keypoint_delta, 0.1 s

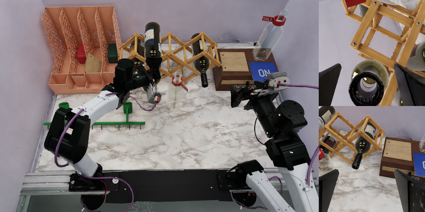R 288 601 418, -22 0 97, 97 0 22, 86. L -6 722 594, 82 27 51, -31 95 0, 82. Camera 941, 0 87 49, 100 0 0

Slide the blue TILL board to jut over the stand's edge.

R505504527510513503498514497 L488491475500501504499491504
